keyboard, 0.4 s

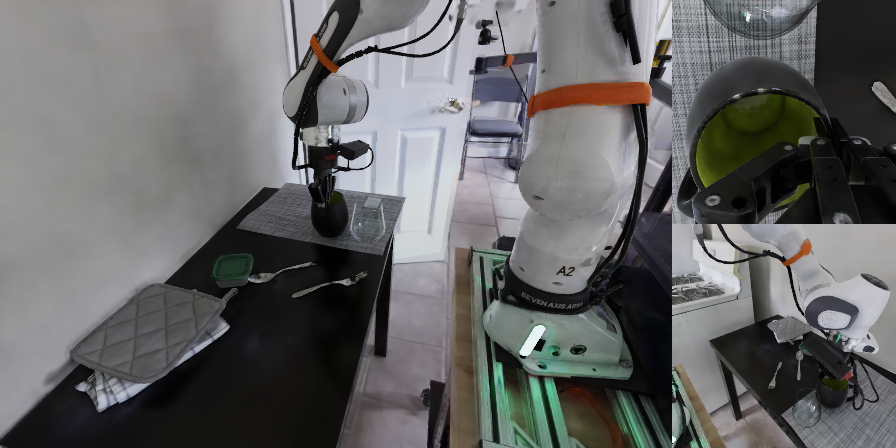R -51 438 762, -4 98 -21, -33 -21 -92, 7. Camera 534, -2 53 85, 100 4 0

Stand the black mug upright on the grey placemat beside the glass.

> x4
